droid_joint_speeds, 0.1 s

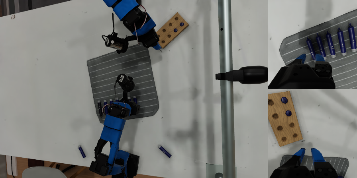R joints -33 -12 27 54 -4, -133 -122 79, -21 29 -94, -45 82 35, 14. L joints 3 24 -7 75 96, -36 80 40, 0 2 -100, 99 -14 0, 23. Camera -263 -25 665, 34 7 -94, -94 -1 -34

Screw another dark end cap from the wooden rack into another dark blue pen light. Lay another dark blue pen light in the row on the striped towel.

[-0.09, 0.06, -0.05, 0.06, 0.12, 0.88, -0.02, -0.14, 0.14, -0.04, -1.95, 0.79]
